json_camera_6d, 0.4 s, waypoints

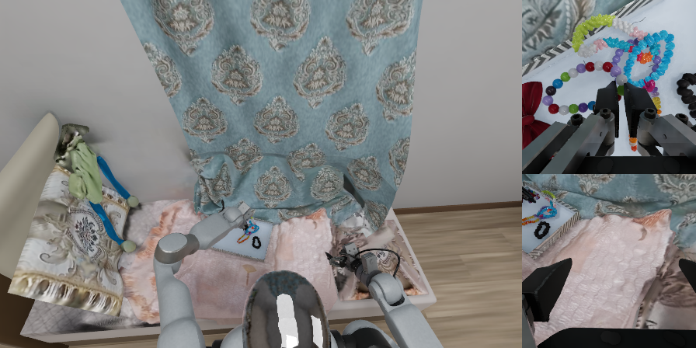R 326 328 1136, -31 -18 93, 93 -27 25, 98. L -89 286 1436, 16 32 94, 75 58 -32, 9. Camera 1345, 0 -66 -75
{"right": {"position": [0.326, 0.328, 1.136], "rotation": [-0.202, -0.947, -0.251, 0.930, -0.266, 0.253], "gripper": 0.098}, "left": {"position": [-0.089, 0.286, 1.436], "rotation": [0.644, -0.750, 0.147, 0.749, 0.580, -0.321], "gripper": 0.009}}

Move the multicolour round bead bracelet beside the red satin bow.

{"right": {"position": [0.326, 0.328, 1.136], "rotation": [-0.202, -0.947, -0.251, 0.930, -0.266, 0.253], "gripper": 0.098}, "left": {"position": [-0.105, 0.272, 1.446], "rotation": [0.690, -0.709, 0.145, 0.707, 0.617, -0.346], "gripper": 0.002}}
